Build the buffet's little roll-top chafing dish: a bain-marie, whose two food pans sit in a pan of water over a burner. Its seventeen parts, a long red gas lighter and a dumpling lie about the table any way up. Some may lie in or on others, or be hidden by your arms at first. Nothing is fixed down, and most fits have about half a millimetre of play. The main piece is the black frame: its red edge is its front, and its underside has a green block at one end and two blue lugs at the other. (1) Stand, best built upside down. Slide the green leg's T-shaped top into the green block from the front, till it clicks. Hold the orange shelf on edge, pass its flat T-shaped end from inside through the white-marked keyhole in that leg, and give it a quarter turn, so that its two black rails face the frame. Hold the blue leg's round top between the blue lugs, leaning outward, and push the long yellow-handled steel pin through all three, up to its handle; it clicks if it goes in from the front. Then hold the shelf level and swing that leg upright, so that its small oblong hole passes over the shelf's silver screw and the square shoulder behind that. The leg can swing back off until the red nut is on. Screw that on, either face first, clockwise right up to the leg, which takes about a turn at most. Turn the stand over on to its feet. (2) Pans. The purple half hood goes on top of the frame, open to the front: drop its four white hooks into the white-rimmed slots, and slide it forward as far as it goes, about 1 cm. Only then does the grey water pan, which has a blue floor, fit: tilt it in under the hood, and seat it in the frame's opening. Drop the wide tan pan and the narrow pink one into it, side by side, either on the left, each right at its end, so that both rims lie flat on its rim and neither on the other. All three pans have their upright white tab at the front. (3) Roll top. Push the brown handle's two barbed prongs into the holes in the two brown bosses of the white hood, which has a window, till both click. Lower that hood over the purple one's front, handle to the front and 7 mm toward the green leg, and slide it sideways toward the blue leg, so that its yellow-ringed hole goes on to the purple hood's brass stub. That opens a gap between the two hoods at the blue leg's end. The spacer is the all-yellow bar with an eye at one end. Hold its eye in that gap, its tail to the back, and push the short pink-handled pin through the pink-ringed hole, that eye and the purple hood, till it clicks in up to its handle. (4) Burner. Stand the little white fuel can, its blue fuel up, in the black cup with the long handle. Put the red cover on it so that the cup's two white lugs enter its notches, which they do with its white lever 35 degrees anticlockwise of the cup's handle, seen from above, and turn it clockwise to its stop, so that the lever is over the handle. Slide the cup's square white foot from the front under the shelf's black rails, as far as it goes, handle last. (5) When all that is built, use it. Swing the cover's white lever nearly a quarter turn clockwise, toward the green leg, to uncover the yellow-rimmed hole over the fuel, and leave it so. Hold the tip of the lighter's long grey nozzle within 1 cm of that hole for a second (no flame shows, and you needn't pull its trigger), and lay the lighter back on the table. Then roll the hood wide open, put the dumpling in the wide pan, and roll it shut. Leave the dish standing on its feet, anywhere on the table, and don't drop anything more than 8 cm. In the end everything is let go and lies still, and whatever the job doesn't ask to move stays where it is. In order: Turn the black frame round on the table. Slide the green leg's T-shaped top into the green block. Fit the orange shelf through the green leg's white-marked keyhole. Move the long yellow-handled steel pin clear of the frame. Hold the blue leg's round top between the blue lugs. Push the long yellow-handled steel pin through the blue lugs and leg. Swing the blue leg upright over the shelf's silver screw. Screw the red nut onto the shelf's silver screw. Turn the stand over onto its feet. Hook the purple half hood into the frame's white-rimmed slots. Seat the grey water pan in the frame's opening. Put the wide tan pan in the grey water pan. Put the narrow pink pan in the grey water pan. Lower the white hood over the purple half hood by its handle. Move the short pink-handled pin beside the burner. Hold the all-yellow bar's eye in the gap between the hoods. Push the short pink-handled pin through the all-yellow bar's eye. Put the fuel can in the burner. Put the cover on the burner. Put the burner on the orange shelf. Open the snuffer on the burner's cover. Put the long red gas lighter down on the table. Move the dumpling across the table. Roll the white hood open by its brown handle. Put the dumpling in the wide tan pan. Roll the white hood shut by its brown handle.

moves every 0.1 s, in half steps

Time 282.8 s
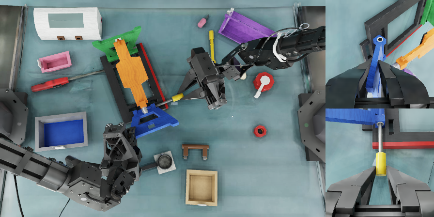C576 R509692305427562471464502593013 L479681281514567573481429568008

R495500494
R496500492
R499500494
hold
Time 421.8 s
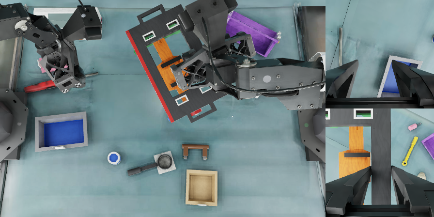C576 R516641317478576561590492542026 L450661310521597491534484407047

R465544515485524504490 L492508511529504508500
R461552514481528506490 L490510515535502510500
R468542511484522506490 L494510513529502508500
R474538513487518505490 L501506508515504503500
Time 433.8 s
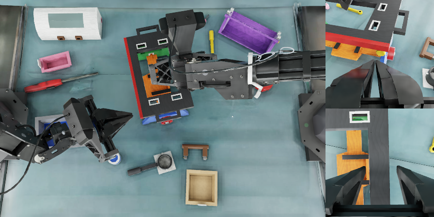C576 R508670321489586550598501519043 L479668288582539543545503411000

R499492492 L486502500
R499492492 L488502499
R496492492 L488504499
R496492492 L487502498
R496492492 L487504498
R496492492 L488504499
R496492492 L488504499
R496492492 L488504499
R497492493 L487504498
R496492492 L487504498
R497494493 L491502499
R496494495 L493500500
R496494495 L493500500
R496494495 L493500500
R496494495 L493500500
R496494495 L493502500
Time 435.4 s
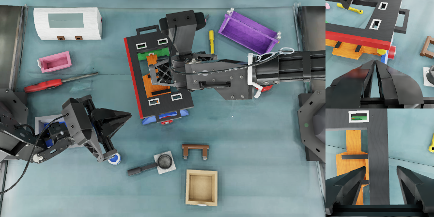C576 R508670321490586550598501519043 L478668288582539542545504411000

R496494495 L493502500
R496494495 L496500499
R496494495
R496494495
R496494495
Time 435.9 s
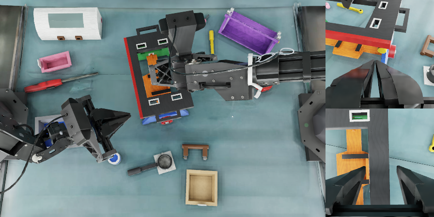C576 R508670321490586550598501519043 L478668288582539542544504411000

R497494498
R498494499
R498494499
R498494499
R498494499
R498494499
R498494499
R498494499
R498494499
R502472487 L505502489484502499526
R504448473 L512504476467504499526
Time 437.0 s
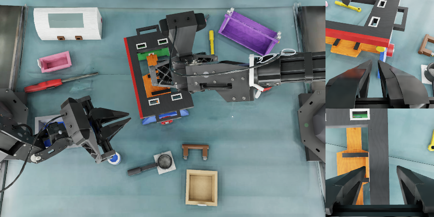C576 R509668320490586551598500519043 L478668286582541539543499410015

R514434459 L513504470460504499518
R519430452 L516500474460502499500
R520442458 L517496480467502499500
R529454455 L518490481470502498500
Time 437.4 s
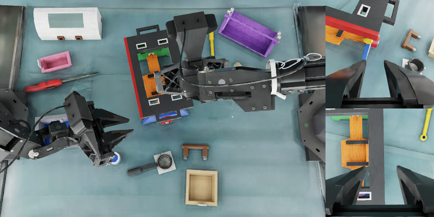C576 R511659313489585551598501520043 L478670282583548529542481411025

R540462450 L519488479470502498500
R552466443 L520486478470500498500
R539484459 L515488486478500500500
R544494462 L533476477479504495500
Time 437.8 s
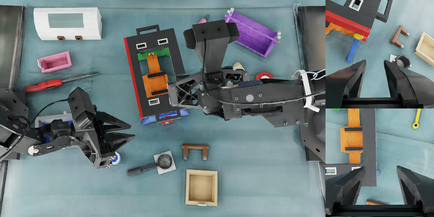C576 R518651303487585551598503520043 L480669278583553518541466415025

R554500457 L550466467477508491500
R564496447 L561460458475510490500
R545500461 L548468470483508493500
R545504463 L545464470487508491500
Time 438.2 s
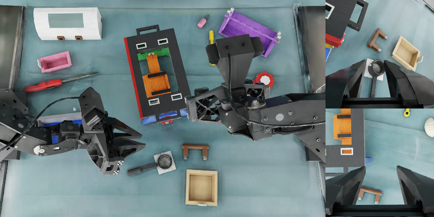C576 R526649295487585551598504520043 L487664272586551507534454418025

R556506461 L548454466485508490500
R564502450 L556442459483510486500
R548506460 L543456467488508489500
R525510481 L539450469488508489500
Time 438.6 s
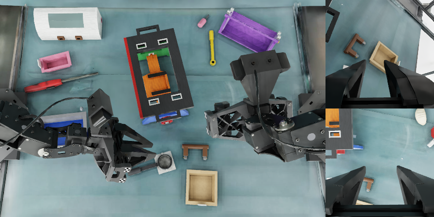C576 R534647288486585551598504520043 L493657266589546499528445421025

R511512498 L540440464488508486500
R508512503 L541428458486510485500
R506512502 L531442466489508488500
R504514501 L531434466490510486500
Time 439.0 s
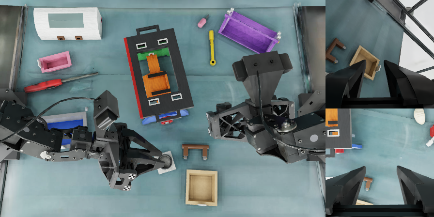C576 R535647288486585551598504520043 L498650261591541492521438424025

R504514501 L531422463490510483500
R504514501 L533408457488512482500
R504514501 L526426467490508486500
R504514501 L522422472491508484500
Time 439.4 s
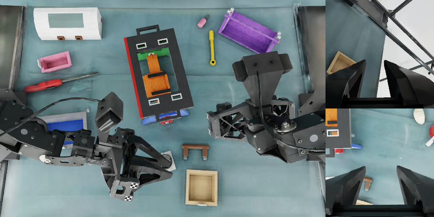C576 R535647288486585551598504520043 L502639254593534484512432427025

R503512502 L523412470490508483500
R503510502 L527400468489508480500
R500506503 L521420473491508484500
R499506502 L519418479494506484500
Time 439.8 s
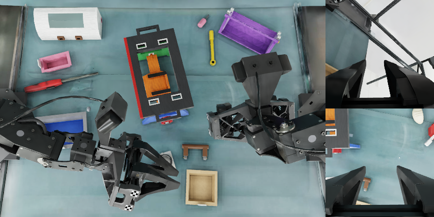C576 R536648288487585551598503520043 L505629250594526479504428431025

R500506503 L521406483495506482500
R500504503 L523392482493506478500
R500504503 L518414485494504484500
R500504503 L517412493497504483500
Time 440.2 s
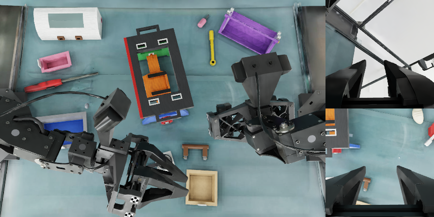C576 R536648288487585551598503520043 L508617247595518475497426432025

R500504503 L518402495498504482500
R500504503 L519388497498504479500
L517408504497500483500
L515410513498498482500
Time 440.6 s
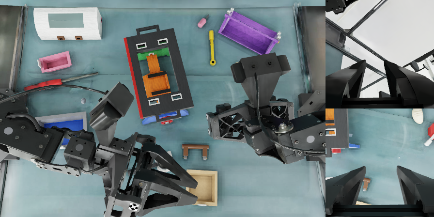C576 R536648288488585551598502520043 L510605245596511473489427433025

L514400515499498480500
L516388519500498478500
L511406515498498482500
L511408520500498483500
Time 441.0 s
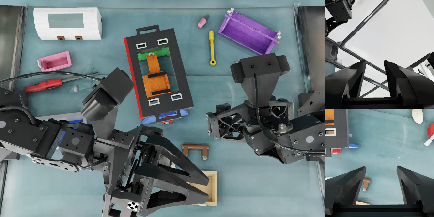C576 R536649288488585551598502520043 L512594247596504473484428433025

L510400524501496481500
L511388530503494478500
L507410525501496481500
L505412528501496484500
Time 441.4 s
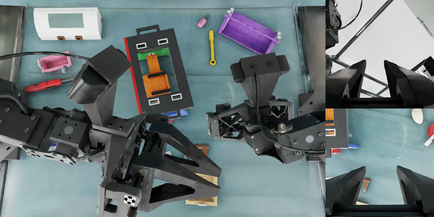C576 R536649288488585551598502520043 L514581249596496474479430431025

L506408533503494482500
L507394542505492479500
L506416533503492482500
L507422539503492485500
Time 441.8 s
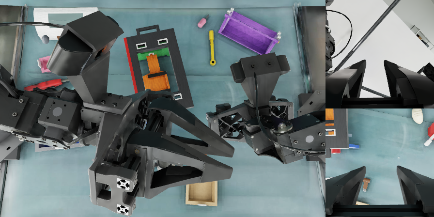C576 R536649288488585551598502520043 L514569254597488477475434429025

L510420546505490486500
L511412554506488485500
L511434544504490488500
L512442550504488488500
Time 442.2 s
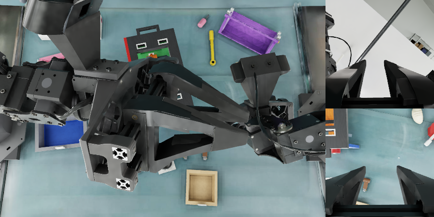C576 R536649288488585551598502520043 L516559261597482482475438426025

L516442560505486489500
L520434573505484489500
L515450559504486491500
L518464561503486495500
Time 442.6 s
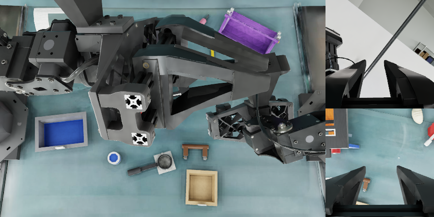C576 R536649288488585551598502520043 L518552270597479489478441422025

L523472572504486498500
L527474587504482498500
L519478567502486497500
L521492564500488500500
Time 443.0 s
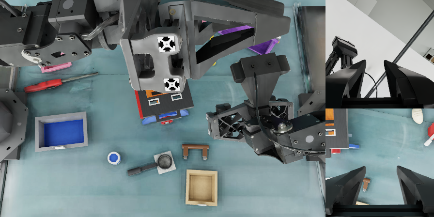C576 R536649288488585551598502520043 L522550281598480497485442420025

L525504566499488504500
L530512579498486506500
L523504565499488504500
L521510561498488506500
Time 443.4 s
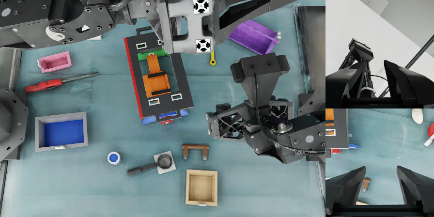C576 R536649288488585551598502520043 L527555291599485503494441419025

L519518560497488508500
L524530570495486511500
L517516556498490506500
L515520555497490508500
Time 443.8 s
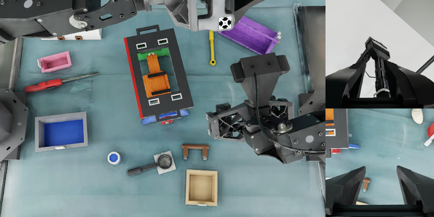C576 R536649288488585551598502520043 L531562300599492509503439421025

L515526555494490508500
L519538564492488511500
L512522552495490507500
L511526551497490508500
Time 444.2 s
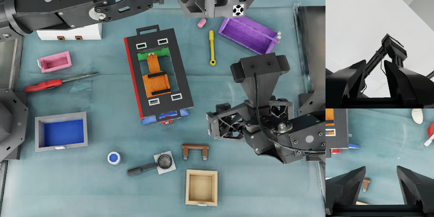C576 R536649288488585551598502520043 L535571308599501514512437424025

L511532551495490511500
L512542560494488513500
L507528549494490508500
L506530548494490508500
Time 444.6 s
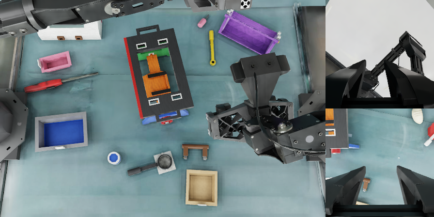C576 R536649288488585551598502520043 L537580315598510519521435427025

L506538548493490510500
L507552556492488514500
L504540547493490510500
L500542546494490513500
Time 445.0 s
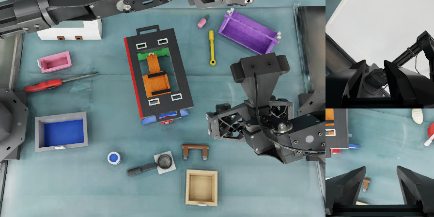C576 R536649288488585551598502520043 L538588322596518523529434431025

L498550548492488514500
L499564553491486516500
L497546547495490511500
L495548545494490513500
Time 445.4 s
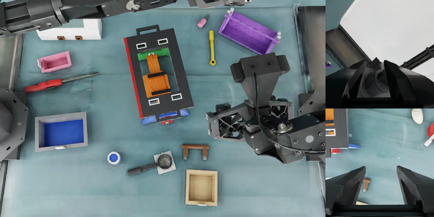C576 R536649288488585551598502520043 L538599328592527528539433436025

L493554549492488514500
L492564553491486516500
L492546543495488511500
L489544544495488511500
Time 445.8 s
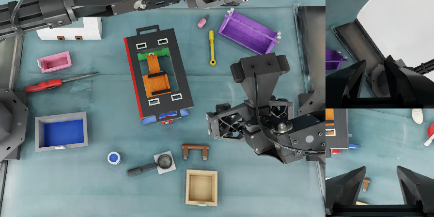C576 R536649288488585551598502520043 L538609334587537532548434442025

L487552547492486514500
L483562552491484516500
L486546544494488513500
L483544542495488511500
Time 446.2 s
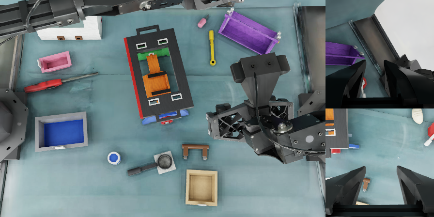C576 R536649288488585551598502520043 L536619339582545535557436448025

L480552542494486513500
L476562549492484514500
L481544541495486511500
L479544537496488512500
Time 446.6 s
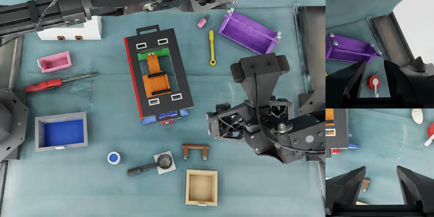C576 R536649288488585551598502520043 L533630345575554539566439457025

L476556534497486515500
L472568537495486518500
L477548530498488513500
L474546530498488513500
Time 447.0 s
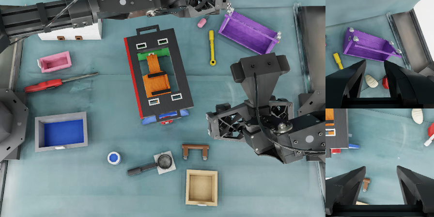C576 R536649288488585551598502520043 L530642349567562542575445463025

L471552531500488514500
L465568532499486519500
L472546529499488512500
L471546528501488513500
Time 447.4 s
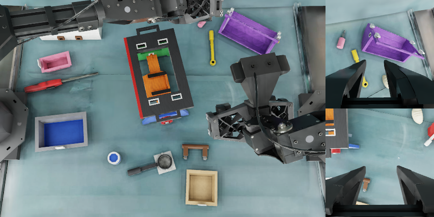C576 R536649288488585551598502520043 L526653351558568544581451468025

L465552529501488516500
L459564530499488519500
L467544526501490513500
L485544519511498515500
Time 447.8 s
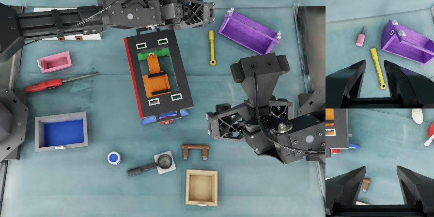C576 R536649288488585551598502520043 L521663354549573547587460472025

L499552512521508519500
L521560498527518521500
L542556485529526521500
L535542485520518514500
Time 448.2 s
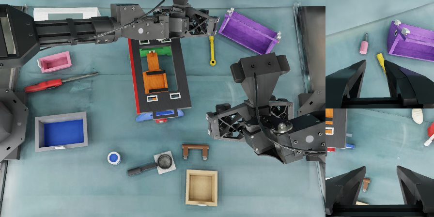C576 R536649288488585551598502520043 L524668355548569554586475456025

L534564482512512511500
L539586471509510511500
L545602463508510513500
L529624455508502520500
